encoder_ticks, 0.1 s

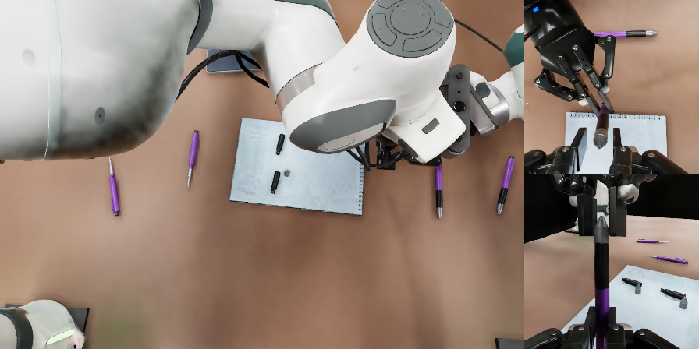R joints -10 36 29 -122 63 115 -150, 396 -152 107, -41 86 -30, 90 43 0, 14. L joints -40 31 -23 -97 16 143 26, 381 -119 194, 13 -28 -95, -99 5 -15, 28. Camera 111 90 748, 33 2 -94, 6 -100 0
1934,2457,2375,659,2768,3356,346,14,1593,2399,1788,947,2230,3671,2338,28

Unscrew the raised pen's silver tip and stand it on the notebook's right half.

1934,2457,2375,659,2768,3356,346,0,1590,2406,1790,950,2233,3674,2336,0
